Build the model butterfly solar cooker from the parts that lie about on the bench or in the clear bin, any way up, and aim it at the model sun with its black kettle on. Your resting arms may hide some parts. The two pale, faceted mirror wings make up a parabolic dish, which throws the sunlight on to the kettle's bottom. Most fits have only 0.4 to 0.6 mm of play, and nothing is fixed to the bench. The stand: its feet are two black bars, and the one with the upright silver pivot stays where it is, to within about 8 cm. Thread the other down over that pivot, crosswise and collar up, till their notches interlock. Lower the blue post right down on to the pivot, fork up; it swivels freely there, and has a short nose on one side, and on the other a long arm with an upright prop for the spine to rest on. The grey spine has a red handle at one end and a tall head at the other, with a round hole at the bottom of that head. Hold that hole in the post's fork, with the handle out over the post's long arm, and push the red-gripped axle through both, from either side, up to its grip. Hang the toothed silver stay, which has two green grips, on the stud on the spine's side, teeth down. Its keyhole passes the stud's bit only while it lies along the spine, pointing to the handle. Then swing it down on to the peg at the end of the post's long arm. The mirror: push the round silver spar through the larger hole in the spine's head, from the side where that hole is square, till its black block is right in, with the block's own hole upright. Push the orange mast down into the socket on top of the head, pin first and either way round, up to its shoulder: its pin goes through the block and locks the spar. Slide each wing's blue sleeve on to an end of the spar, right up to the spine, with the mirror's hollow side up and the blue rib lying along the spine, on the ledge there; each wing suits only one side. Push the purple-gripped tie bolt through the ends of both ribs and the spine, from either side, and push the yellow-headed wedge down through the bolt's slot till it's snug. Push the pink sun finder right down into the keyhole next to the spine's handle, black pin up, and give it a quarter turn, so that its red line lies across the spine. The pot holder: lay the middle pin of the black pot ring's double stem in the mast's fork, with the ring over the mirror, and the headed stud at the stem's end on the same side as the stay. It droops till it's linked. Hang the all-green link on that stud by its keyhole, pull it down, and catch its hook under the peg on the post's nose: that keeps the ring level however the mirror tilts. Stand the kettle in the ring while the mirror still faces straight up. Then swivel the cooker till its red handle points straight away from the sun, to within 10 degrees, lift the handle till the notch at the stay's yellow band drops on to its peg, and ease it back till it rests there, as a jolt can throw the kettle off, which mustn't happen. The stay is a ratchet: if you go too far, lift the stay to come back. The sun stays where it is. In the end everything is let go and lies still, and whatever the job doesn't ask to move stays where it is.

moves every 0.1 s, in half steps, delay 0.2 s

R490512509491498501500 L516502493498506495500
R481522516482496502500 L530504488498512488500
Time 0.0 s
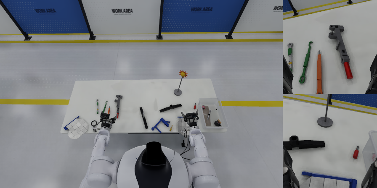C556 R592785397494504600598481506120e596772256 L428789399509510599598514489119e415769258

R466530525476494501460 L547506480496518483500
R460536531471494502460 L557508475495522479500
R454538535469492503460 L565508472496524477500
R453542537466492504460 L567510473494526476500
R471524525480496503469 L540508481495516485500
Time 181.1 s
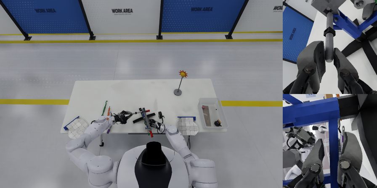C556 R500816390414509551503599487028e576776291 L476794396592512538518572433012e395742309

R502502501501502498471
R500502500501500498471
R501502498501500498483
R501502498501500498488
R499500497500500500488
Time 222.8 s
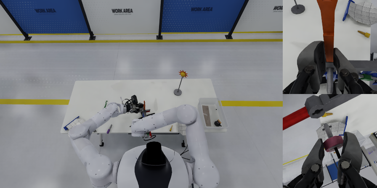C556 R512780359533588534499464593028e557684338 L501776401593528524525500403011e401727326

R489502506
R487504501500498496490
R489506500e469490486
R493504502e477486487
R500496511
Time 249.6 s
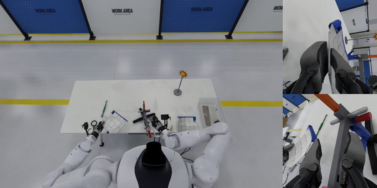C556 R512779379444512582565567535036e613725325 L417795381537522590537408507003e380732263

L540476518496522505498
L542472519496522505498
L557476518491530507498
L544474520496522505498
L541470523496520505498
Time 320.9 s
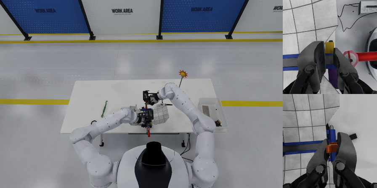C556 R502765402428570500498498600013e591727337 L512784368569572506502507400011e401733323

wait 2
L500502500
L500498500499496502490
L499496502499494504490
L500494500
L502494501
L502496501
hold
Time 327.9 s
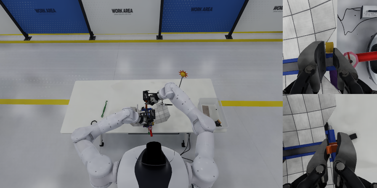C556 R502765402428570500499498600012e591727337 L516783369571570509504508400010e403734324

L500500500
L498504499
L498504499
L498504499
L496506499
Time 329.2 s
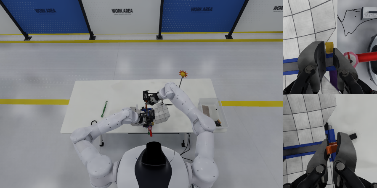C556 R502765402428570500499498600012e591727337 L515783369572569509504509400010e402734323

L489516496
L489516496
L491516496
L491514496
L491514496
L491514496
L491516496
R500500500500500500514 L493512497499500502514
R500500500500500500511 L494510498499500502509
R507492498500500500508 L493504497499500502506
R513478499 L496492500
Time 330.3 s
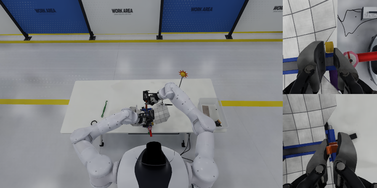C556 R502765402428570500499498600017e591727337 L514784368572569509504509401015e402734323

R526464500499500502500 L483480500
R532452500499502504500 L473470498
R536452497496506511500 L461458506501496498500
R533452492491510518500 L454448512501492498500
R527462487485512522500e545498479 L456446530503484497515
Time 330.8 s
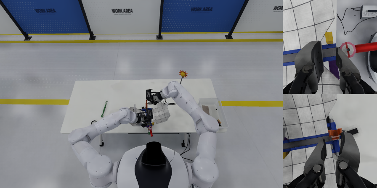C556 R508760402427569499500501600022e595725336 L511780368572569509505508400019e399732321

R521474485484514524500e541506478 L463448544503478497515
R513486488489510517500 L473462535501484496510
R510488487489508517500 L474468539501480496500
R509478488485512522500 L469470550501472496500
R512484492486512518500 L472474545501476498500
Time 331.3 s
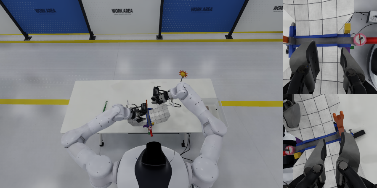C556 R514754399417556500510514599022e605726331 L502769376572567520520509402033e393727318

R512486492487512521500 L464482542499476497500
R511482489484512524500 L455486549497470497500
R511488494486510518500 L458492541497476497500e491506486
R509488495488510519500 L454500535496476499500e490508483
R510486496487514523500 L442508537494470498500
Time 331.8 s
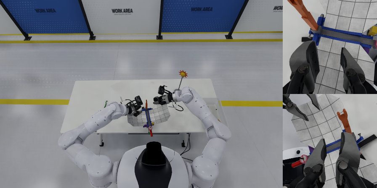C556 R517752397409541504517530594022e611730325 L494763388567565537542507410033e391725315

R512492496488512519500 L450508529496474499500
R509492495488510519500 L447512524496476500500
R508488497485512522500 L440516526494474500500
R511492500486512518500e509526478 L442518522494476500500
R508494501489510517500e504526478 L440524517494476500500
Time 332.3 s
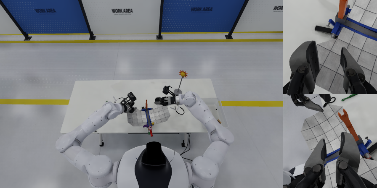C556 R520750396404526510521544587022e615734320 L481764396558566549562504421033e388725311

R508492501487512521500 L434526515492474499500
R510492502486512520500 L432528514492474499500
R510496502486512520500 L433532512494476500500
R507496503487512521500 L431536507493476502500
R507498503488512519500 L428538504491474501500
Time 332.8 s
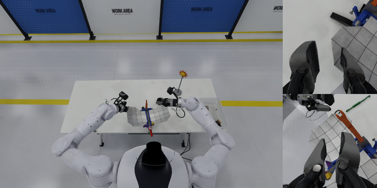C556 R523750397402512518521558578022e617739315 L466770401547568556578499437033e385724306

R506496502493506512500 L454524501494484500500
R505496504493506512500 L456526498495486502500
R507496509489510517500 L444534495493480502500
R510502508486512518500 L432542492491478501500e490504472
R507500505491508512500 L453530494493486502500e495506481
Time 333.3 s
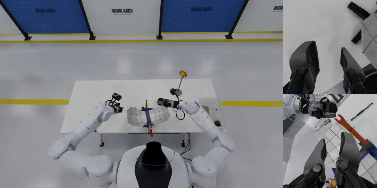C556 R524750398403501525519568571022e618742311 L452777402536572560588496452033e382723301

R505496504493508512500 L452532492493484502500
R503494508492508514500 L442536488493480502500
R506500507490508515500 L431542485493478502500
R506498507494506510500 L453532488493486502500
R504498506497506507500 L454532486493486502500
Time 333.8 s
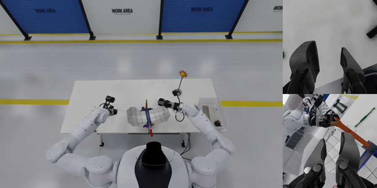C556 R526752399406492533516577562022e618745308 L439785400526575561594494467033e380723297

R502494505497506507500 L447536481493484502500
R500496504497504507500 L433546478492480503500
R501492503498502506500 L453532483492486503500
R501490503 L456532480493488502500
R501492503 L447536477493484502500
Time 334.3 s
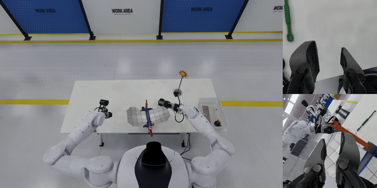C556 R526753400408489537514580559022e618746307 L426793396516579559598494481033e379721292

R501492503 L434544472492480503500
R501492503 L455532478495486502500
R501492503 L456532476492488503500
R500494500 L449536471492484503500
L438542467492482503500
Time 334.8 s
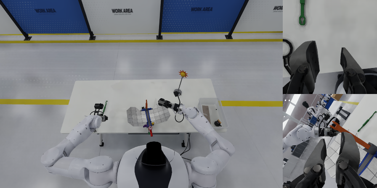C556 R526753400408488537513580558022e618746307 L415801391508582556600495494033e378720289

L456530474493488502500
L456530474493488502500
L450534469492484503500
L440542461491482505500
L460528471495488502500
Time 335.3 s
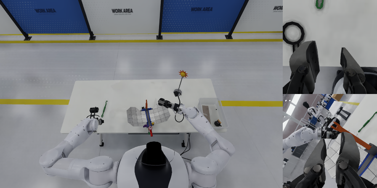C556 R526752400408488537513580558022e618746307 L404808385500586552600496507033e377718287

L465524473495490502500
L465524475495490502500
L465524475495490502500
L471520480497492503500
L476514484497494503500
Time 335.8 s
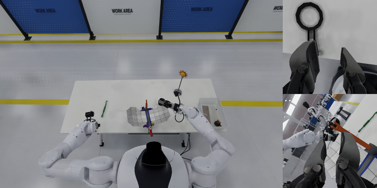C556 R526752400408488537513580558022e618746307 L394815379493588547598499518033e376717285

L484512487
L485510490497496501500
L485510488
L485508490499496502500
L485508490
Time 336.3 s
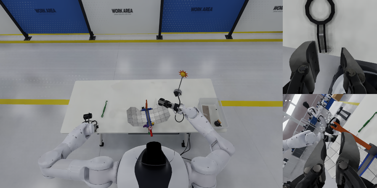C556 R526752400408488537513580558022e618746307 L390818376490589545598500522033e376717285

L487510489497496501500
L488508491
L493504495
L497502497
L500502496
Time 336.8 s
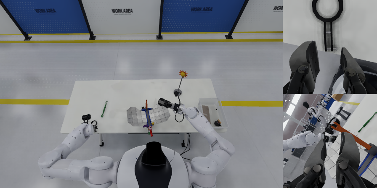C556 R526752400408488537513580558022e618746307 L388819374488589544597501525033e376717284

L500502496
hold
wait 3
L498512506
L495522513
L493532519
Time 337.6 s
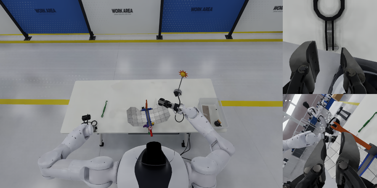C556 R526752400408488537513580558022e618746307 L387820374488589544597501525033e376717285

L494536521
L496536520
L496534520
L498528516
L499520513
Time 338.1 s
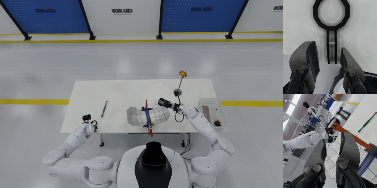C556 R526752400408488537513580558022e618746307 L385828378488589543597502525033e378723288

L500510511
L501506509
L502502507
L502500505
L500498504500500500467
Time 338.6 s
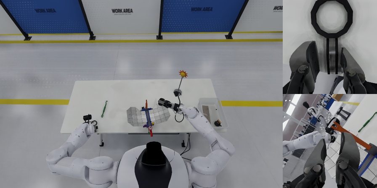C556 R526752400408488537513580558022e618746307 L385832379488589543597502525033e379727290

L500498504500500500467
L501500503500500500480
L502500501500500500484
L502500501500500500484
L502500501500500500484
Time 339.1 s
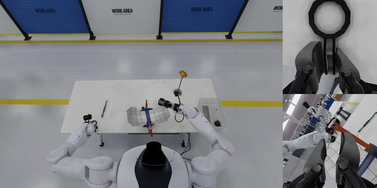C556 R526752400408488537513580558022e618746307 L385831380488589543597502525017e380727290

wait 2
L501494498
L501488498
L501478498
L499470497
L498466499
L498468499
L498472499
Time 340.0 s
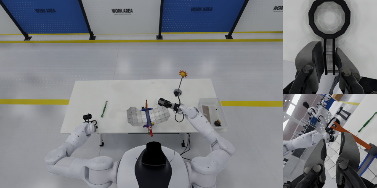C556 R526752400408488537513580558022e618746307 L386828379488590543597502525017e379725289

L500478500
L499488502
L499494502
L497496501
hold
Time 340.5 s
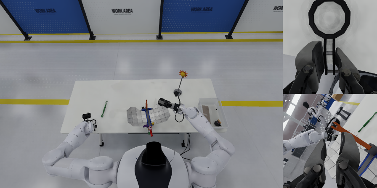C556 R526752400408488537513580558022e618746307 L386823379488589543597502525017e378722288

hold
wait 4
L513490501507506503490
L526482504513514505490
L540476503517522507490
L549470502520526510490
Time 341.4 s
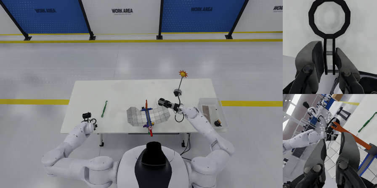C556 R526752400408488537513580558022e618746307 L387821380488587547598502522017e377721287

L555466502522528509490
L556464501522528509490
L554464500524528510490
L553464502525530508490
L551466501523530507490
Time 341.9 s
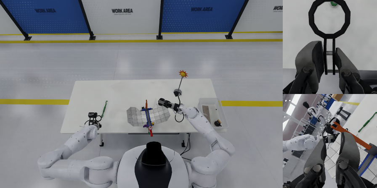C556 R526752400408488537513580558022e618746307 L399811383494575566600508500017e376716283

L549464500523530507490
L551464501523530507490
L549466502523530507490
L549466502523530507490
L547466501521530506490
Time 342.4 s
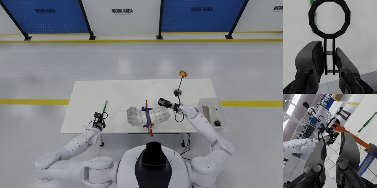C556 R526752400408488537513580558022e618746307 L413801385510558581595518476017e375712281

L546466503521530506490
L545464505523530507490
L546464503520532508490
L543466504520532508490
L539462509520530508490
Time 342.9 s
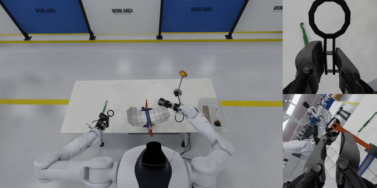C556 R526752400408488537513580558022e618746307 L426791386531542586584531455017e375712280

L539464509520530508490
L544462509521532506490
L542464508520532508490
L541462510520532510490
L543462511520534510490
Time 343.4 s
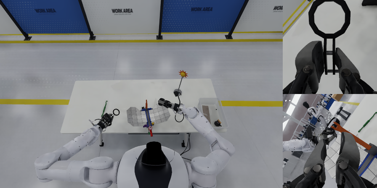C556 R526752400408488537513580558022e618746307 L437781387552530580565547440017e375712281

L542462513520534510490
L541464512518532509490
L541462512517532511490
L542462513516534513490
L542462513516534513490
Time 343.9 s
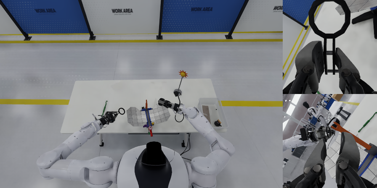C556 R526752400408488537513580558022e618746307 L448773388572524565539563433017e376716285

L542462514516532513490
L542464514514532514490
L542464513513532516490e516532536
L526474510510518508490e511524522
L510488506
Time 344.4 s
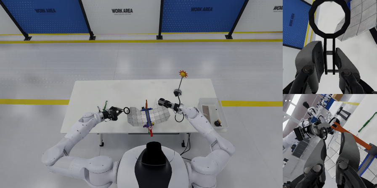C556 R526752400408488537513580558022e618746307 L459765390585529543508574434017e378720291

L500506500
hold
hold
hold
hold
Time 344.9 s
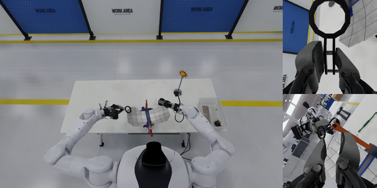C556 R526752400408488537513580558022e618746307 L461762391587530540504577436017e380723294

hold
L518488503505514509490
L535478505508526518490
L544462513512530520490
L542462514513530520490
L542464514511530522490
L543466515510528523490
L545466516509528525490
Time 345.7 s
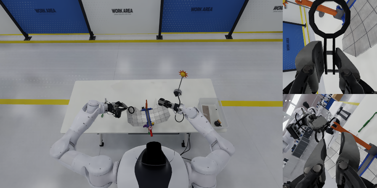C556 R526752400408488537513580558022e618746307 L469759392588543521475578443017e384725305

L544468513509528527490
L543470515509526527490
L543474515508524529490
L543478515507522531490
L543478515506522533490
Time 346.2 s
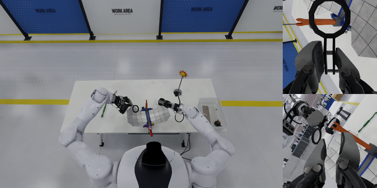C556 R526752400408488537513580558022e618746307 L478754394577563504444571458017e394719321

L543480515508520533490e560428556
L543482515508518535490e564422549
L539488516507516537490
L541492516509514538490
L541496516509512538490
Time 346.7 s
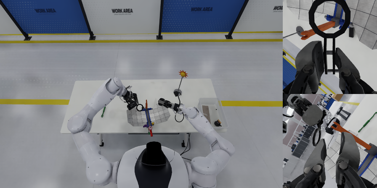C556 R526752400408488537513580558022e618746307 L488751397555584496419552473017e409705335

L543498515509510538490e597426526
L541502516509508538490e600428518
L529504520509506536490
L523502513507504526490
L520504510507502520490
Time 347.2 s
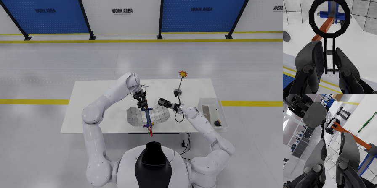C556 R526752400408488537513580558022e618746307 L497752401525597497404524483017e430690342

L518504509506500517490e555470496
L516504509505500515490e554470494
L507500514507500516490
L504500510505500509490
L509502506503502508490
